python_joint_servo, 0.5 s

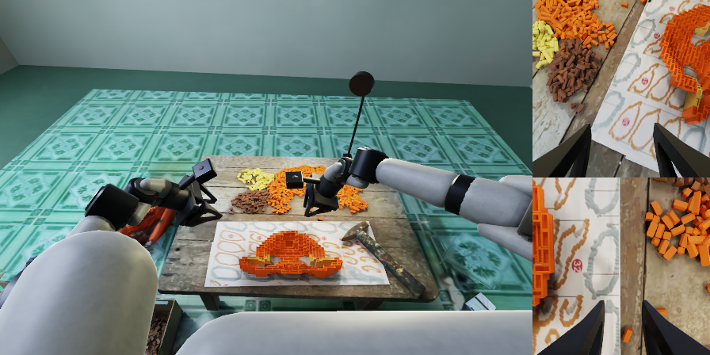R joints -36 31 -55 -87 -5 29 -55, 513 -50 57, 0 39 -92, 100 -1 -1, 29. L joints 17 51 11 -131 5 30 -67, 461 190 134, 26 -66 -71, -93 -36 0, 49. Torso joints 240. Base. Camera 66 58 641, 70 1 -71, 0 -100 -1
right.servo_j([-0.631, 0.534, -0.953, -1.510, -0.090, 0.512, -0.961])
right.gripper.move(0.029)
left.servo_j([0.297, 0.896, 0.194, -2.293, 0.092, 0.527, -1.173])
left.gripper.move(0.049)
torso.move(0.240)
base.move(0.000, 0.000, 0.000)

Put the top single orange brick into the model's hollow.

right.servo_j([-0.649, 0.470, -0.908, -1.361, -0.155, 0.401, -1.035])
left.gripper.move(0.051)
